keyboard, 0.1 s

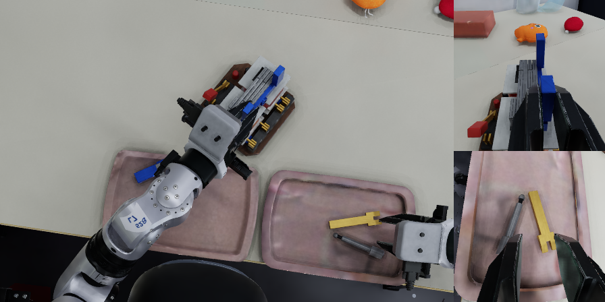R 221 862 101, -67 71 23, 12 -21 97, 27. L 31 799 260, 60 24 76, 78 -1 -62, 9. Camera 916, 0 97 25, 100 0 0

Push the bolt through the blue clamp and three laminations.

R> d3 r1 s4 k2 e2 l1 x1 L> x9
